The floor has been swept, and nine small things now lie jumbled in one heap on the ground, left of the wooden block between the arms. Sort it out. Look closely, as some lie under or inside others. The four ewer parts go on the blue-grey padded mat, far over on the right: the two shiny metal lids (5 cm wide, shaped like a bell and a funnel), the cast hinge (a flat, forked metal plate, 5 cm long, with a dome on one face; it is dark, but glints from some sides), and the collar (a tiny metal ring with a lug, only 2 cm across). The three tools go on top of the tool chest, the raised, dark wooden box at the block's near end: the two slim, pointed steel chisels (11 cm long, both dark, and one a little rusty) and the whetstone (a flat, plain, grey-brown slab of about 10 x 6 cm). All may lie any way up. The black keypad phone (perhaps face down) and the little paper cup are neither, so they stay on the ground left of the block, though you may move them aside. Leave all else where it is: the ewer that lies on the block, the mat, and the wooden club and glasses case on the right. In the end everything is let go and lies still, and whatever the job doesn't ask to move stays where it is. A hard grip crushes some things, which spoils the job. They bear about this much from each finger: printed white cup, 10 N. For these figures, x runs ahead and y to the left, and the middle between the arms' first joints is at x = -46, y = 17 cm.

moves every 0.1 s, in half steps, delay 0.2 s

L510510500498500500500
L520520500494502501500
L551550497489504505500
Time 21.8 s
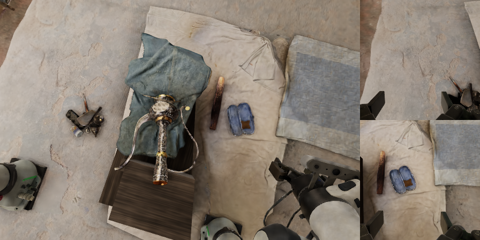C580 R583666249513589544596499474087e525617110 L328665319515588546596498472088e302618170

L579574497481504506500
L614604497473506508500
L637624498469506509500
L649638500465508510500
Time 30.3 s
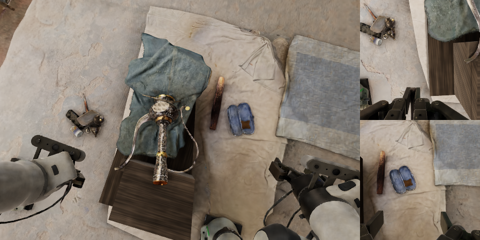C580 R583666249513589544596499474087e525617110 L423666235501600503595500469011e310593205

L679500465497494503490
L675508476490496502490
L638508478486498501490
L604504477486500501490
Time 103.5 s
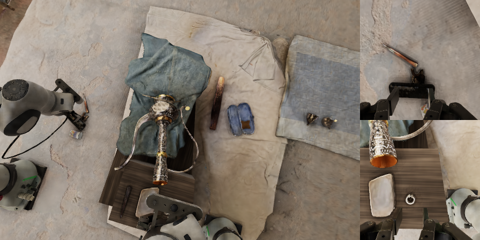C580 R491661210503600503597498474035e528627102 L380737301500600500575500434050e328590233

R479472488493500506500 L494500499
R482474492495500505500 L496498499
R487480497495500505500 L498498498
R494490499 L498498498
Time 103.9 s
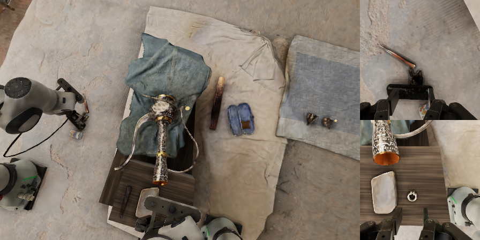C580 R490659209502600502597499474035e528626102 L381738301500600499576499435050e329590235

L496498499
L496498499
R502504498 L496498499
R501502496 L496498499
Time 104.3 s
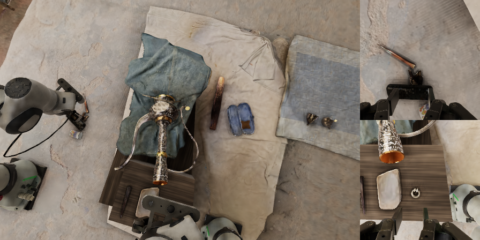C580 R489657209500600499597500474035e528624104 L381738301500600499576499435050e329590235

L496498499
L496498499
L496498501
L496496501
L498496500
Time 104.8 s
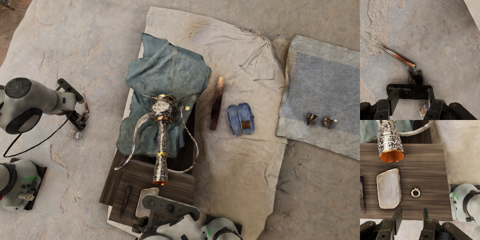C580 R488657209500600499597500475035e529624104 L381738301500600499576499434050e329590235

L498496500
L498496500
L498496500
hold
R502502502
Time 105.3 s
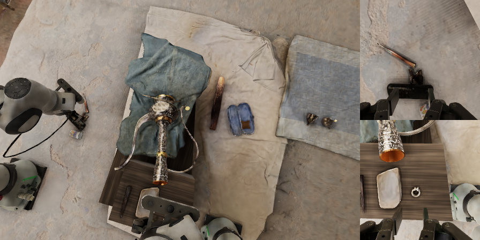C580 R488657209500600499597500475035e529624104 L380738301500600499575500434050e328590234

R502504502
R502504502
R502504502
R502504502
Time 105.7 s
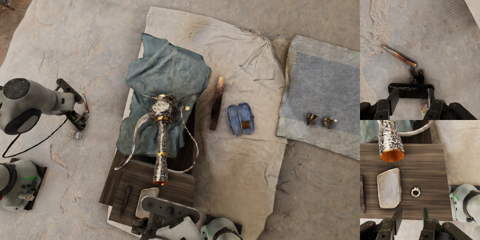C580 R488657208500600500597500474035e529624103 L380738301500600500575500434050e328590234

hold
hold
hold
hold
